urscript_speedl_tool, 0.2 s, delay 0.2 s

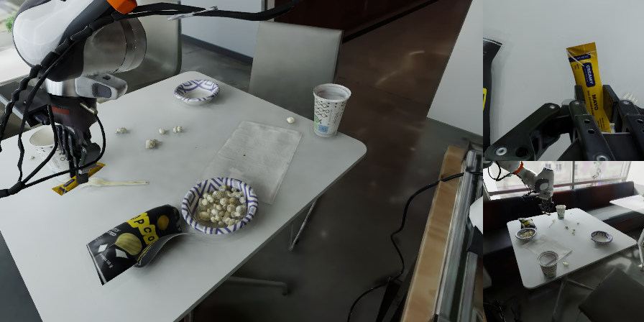R -337 399 470, -20 95 -23, -74 1 67, 25. Camera 482, -2 62 78, 100 3 0

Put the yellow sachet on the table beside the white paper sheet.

speedl(in_tool([-0.136, 0.010, -0.041, 0.03, -0.01, -0.08]), a=5)
rq_move(255)
